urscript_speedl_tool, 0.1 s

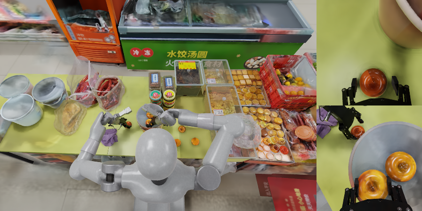R -70 1085 524, -49 82 31, 53 0 84, 51. L -264 1240 592, 42 86 29, 57 0 -82, 69. Camera 1284, -1 85 52, 100 1 0

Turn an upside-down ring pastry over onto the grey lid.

speedl(in_tool([0.000, 0.000, 0.000, 0.00, 0.00, 0.00]), a=5) # right
rq_move(24) # right
speedl(in_tool([0.000, 0.000, 0.000, 0.00, 0.00, 0.00]), a=5) # left
rq_move(1) # left
